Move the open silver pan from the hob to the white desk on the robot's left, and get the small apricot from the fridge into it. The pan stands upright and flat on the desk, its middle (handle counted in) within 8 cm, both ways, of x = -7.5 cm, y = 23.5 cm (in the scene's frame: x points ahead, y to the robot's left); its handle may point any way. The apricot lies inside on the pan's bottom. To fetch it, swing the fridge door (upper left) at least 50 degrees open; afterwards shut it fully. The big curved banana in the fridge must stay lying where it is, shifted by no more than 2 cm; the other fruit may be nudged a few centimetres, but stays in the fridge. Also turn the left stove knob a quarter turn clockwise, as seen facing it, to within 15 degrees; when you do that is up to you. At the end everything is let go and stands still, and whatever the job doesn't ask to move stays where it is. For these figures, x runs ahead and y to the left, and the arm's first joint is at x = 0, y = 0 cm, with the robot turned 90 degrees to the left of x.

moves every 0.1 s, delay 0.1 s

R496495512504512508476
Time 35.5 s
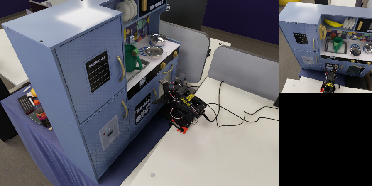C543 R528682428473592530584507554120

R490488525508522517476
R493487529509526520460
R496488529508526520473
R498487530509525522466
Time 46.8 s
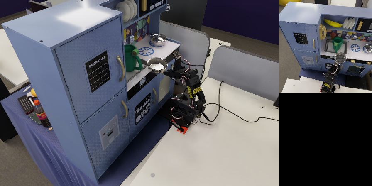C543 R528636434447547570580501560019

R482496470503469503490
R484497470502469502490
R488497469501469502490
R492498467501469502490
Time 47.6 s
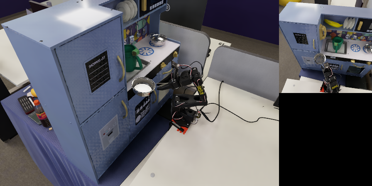C543 R518636405411546500499500600019

R494521461501467499490
R496529457500467498490
R500530454500468499490
R506531454500470499490
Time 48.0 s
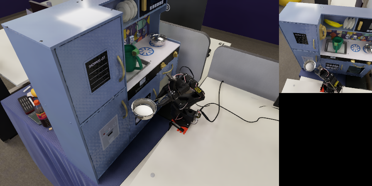C543 R517646388423549459453500588019

R511533455501471499490
R514534458500474500490
R517536460501476500490
R522537464501477499490
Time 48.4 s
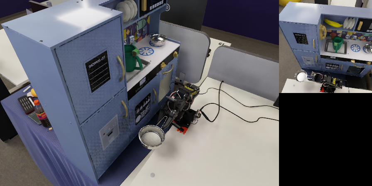C543 R521660369446549432422500562018

R526538467502478499490
R519531480502485499490
R511527492503493498490
R505520496502497499490
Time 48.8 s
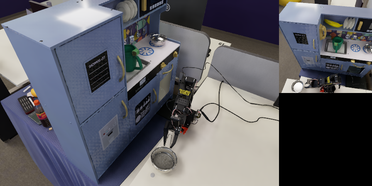C543 R529674358464550421409500541018

R503517499
R502508499
R502502499
R502498498
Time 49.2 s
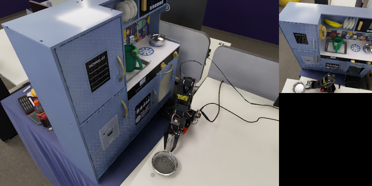C543 R529680359466554423408500540018

R501497497
R501497497
R502497497498498501490
R501497497
R501497497
R502497497
R501496497
R501497497
R502498498
R501497497
R500497498498499501509
R500496498
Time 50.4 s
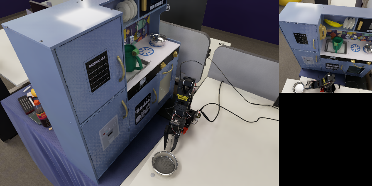C543 R529680359466553423408500540018

R499497498498501500516
R498498499498501500515
R498482500497501502510
R500478500496500502500
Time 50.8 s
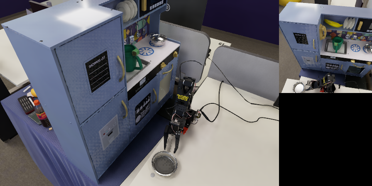C543 R530680359466554423408500540031

R500462500492500503500
R492454505492505504500
R483445506489510506500
R474446511487516507500
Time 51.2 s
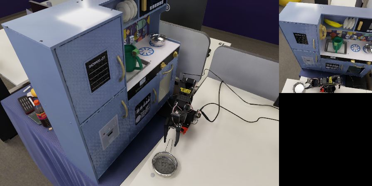C543 R527666360461549422411500545032

R468451517488520507500
R468451520489521509500
R469453523491521509500
R471456527492521508500
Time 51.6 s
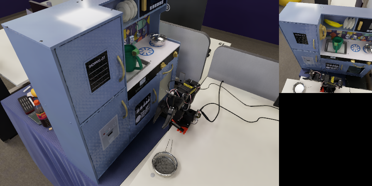C543 R514645367434529430427500569032

R473458530493522508500
R473460533494523509500
R473464536495524509500
R473468540497525508500
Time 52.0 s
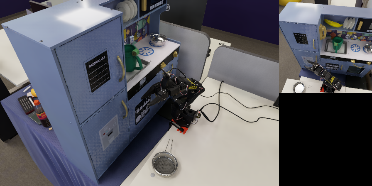C543 R502627381412513455454500589032

R473470542498525507500
R478473542498523507500
R482476541499521507500
R481485524499512505500
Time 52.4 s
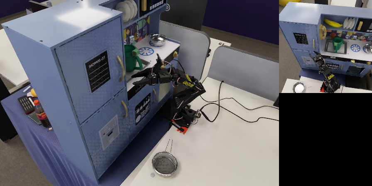C543 R491616399401503489489500599032

R479495507500503502500
R479499501
R479498500
R488498500
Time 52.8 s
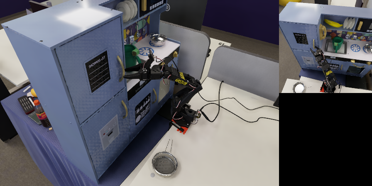C543 R483613403400501496496500600032

R497499500
R500497500
R500498500
R500498500
R500498500
R500498500
R500498500
R500498500
R500498500
R500498500
hold
R500498500
R500497498500499501467
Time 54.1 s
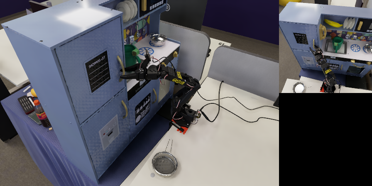C543 R481614403400501496496500600032

R501497495500498502467
R504498492500496501480
R507499493500497501494
R513499485500493501494
